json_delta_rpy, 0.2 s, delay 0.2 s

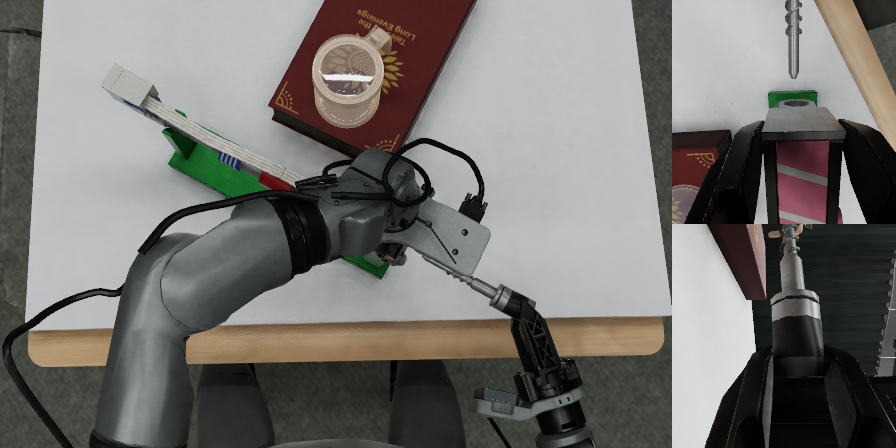R 174 -219 110, 97 26 1, -1 -3 100, 26. L 253 -92 164, -13 -22 -97, -85 53 -1, 42. Camera 125 -11 952, 18 -1 -98, -4 -100 0

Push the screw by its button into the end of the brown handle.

{"right": {"position": {"x": 0.3, "y": 1.7, "z": -0.4}, "rotation": {"roll": 0.1, "pitch": -0.2, "yaw": -0.1}, "grip": 0.00}, "left": {"grip": 0.00}}
